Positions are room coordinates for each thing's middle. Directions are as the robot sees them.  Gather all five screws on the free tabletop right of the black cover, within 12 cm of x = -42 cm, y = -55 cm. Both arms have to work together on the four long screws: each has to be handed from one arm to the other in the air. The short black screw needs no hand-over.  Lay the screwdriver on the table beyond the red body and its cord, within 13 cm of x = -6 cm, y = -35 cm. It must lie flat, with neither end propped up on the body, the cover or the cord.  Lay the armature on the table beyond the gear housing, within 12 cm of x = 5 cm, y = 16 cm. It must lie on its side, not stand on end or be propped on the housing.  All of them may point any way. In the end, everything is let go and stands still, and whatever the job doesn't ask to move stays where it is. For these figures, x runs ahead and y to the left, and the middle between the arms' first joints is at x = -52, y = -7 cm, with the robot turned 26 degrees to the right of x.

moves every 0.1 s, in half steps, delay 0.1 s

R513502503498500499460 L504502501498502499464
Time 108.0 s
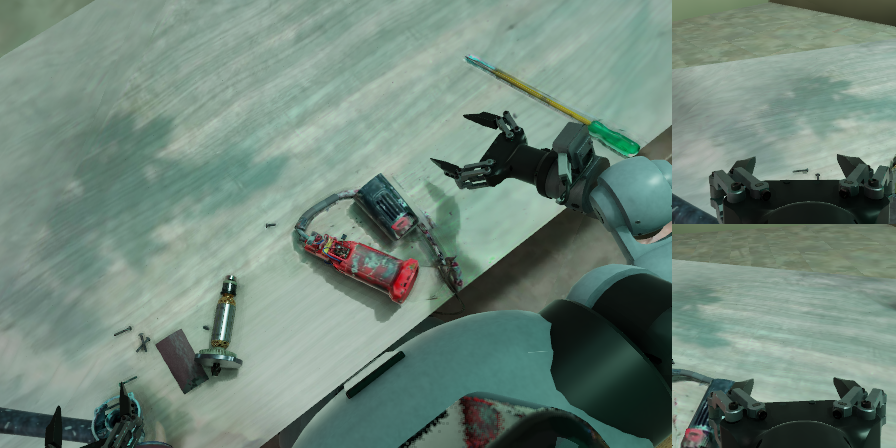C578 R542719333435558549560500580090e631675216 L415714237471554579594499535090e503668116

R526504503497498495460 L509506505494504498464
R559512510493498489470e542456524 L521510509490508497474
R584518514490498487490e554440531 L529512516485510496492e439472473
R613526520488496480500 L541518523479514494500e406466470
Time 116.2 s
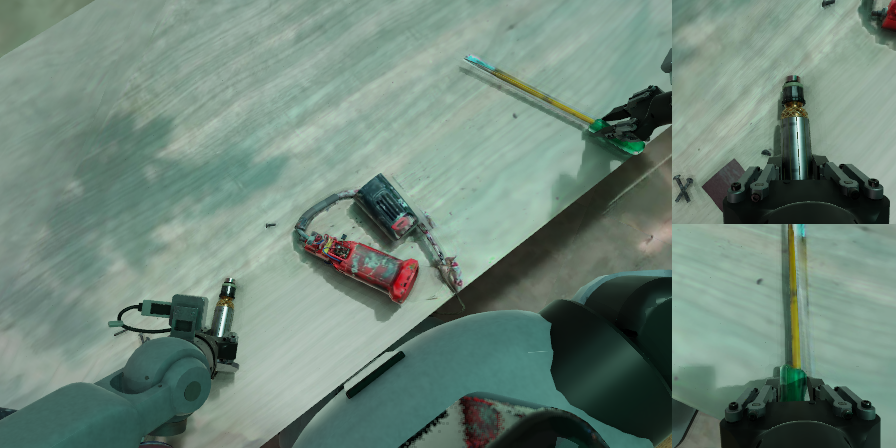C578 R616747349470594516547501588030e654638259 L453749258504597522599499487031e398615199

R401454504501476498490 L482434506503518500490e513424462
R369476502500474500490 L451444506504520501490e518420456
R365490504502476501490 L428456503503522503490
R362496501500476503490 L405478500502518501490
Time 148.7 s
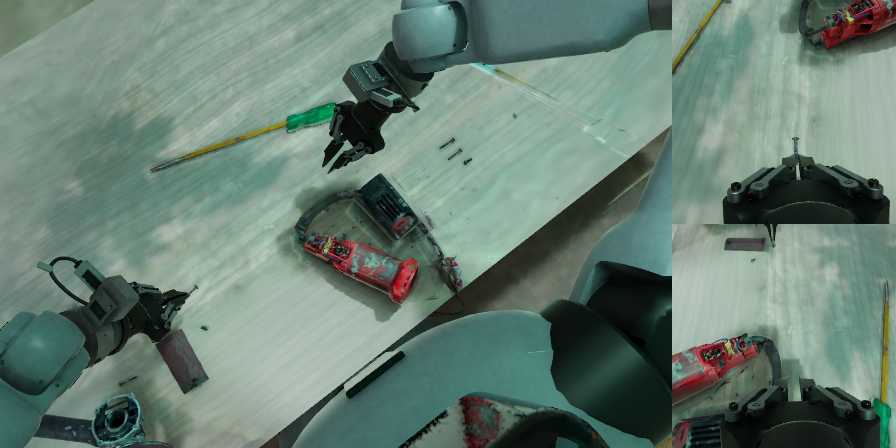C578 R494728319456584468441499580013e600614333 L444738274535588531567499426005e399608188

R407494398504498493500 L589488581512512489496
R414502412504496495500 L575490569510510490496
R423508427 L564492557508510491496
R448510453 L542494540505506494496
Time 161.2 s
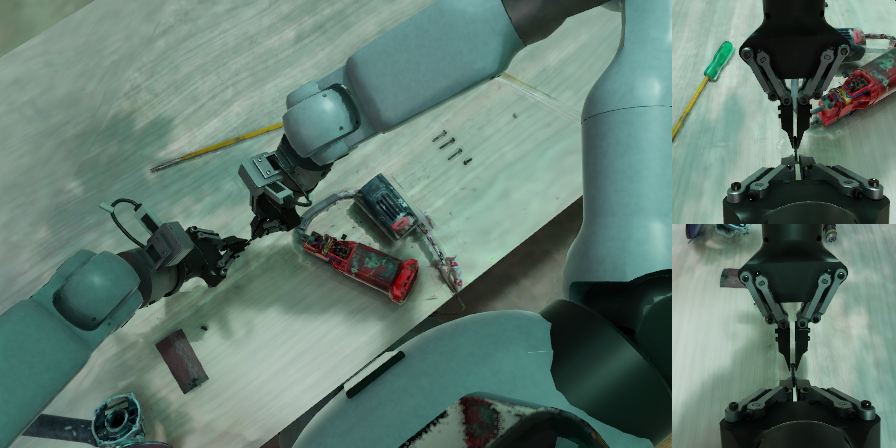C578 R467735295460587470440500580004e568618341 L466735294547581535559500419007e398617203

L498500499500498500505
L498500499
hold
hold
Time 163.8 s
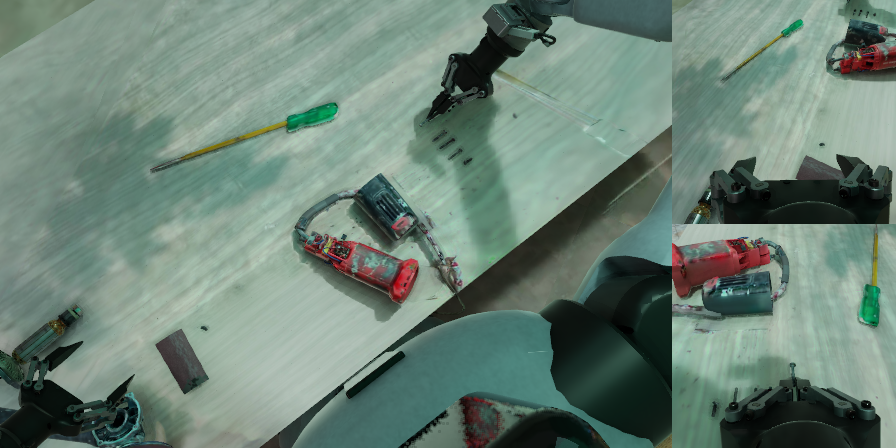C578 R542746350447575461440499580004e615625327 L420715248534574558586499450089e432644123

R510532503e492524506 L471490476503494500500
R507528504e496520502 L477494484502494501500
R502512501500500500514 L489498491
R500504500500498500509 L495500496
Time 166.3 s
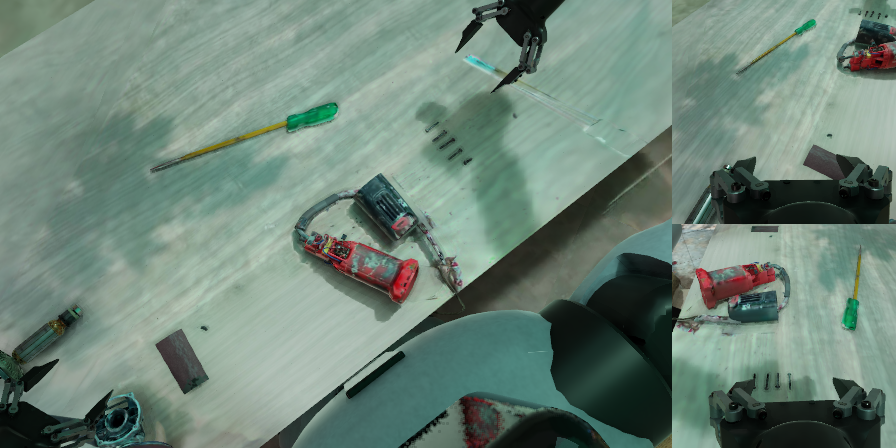C578 R555720359447575460439500580089e627623317 L415713243531573560589500454089e437646120

hold
hold
hold
hold
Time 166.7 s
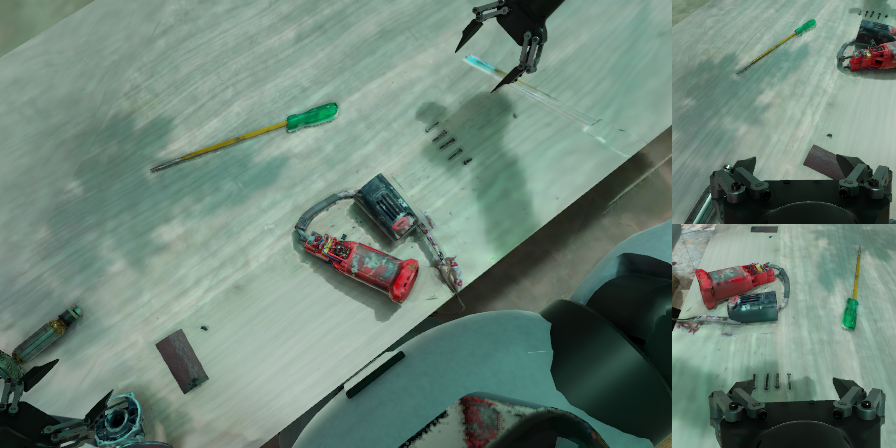C578 R555720359447575460440500580089e627623317 L415713243531573560589500454089e437646120

hold
hold
hold
hold
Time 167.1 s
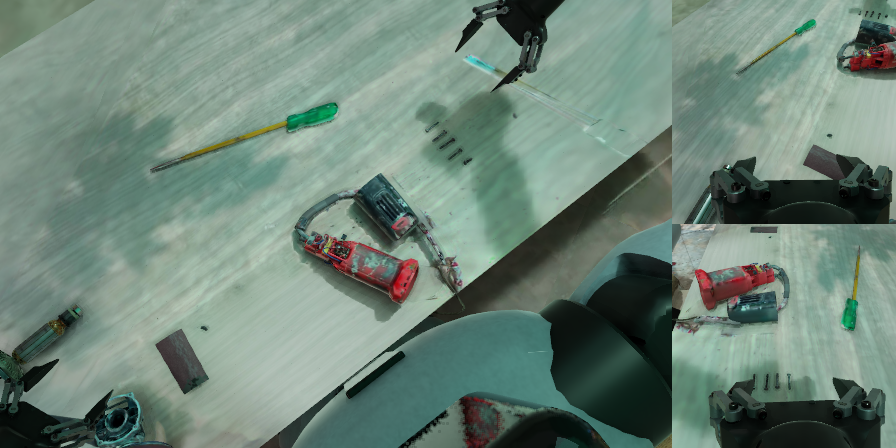C578 R555720359447575460440500580089e627623317 L415713243531573560589500454089e437646120

hold
hold
hold
hold
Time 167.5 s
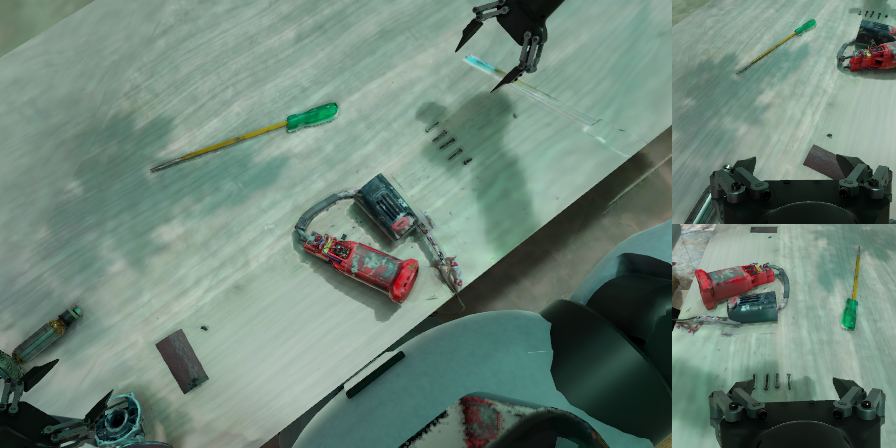C578 R555719359447575460440500580089e627623317 L415713243531573560589500454089e437646120

done
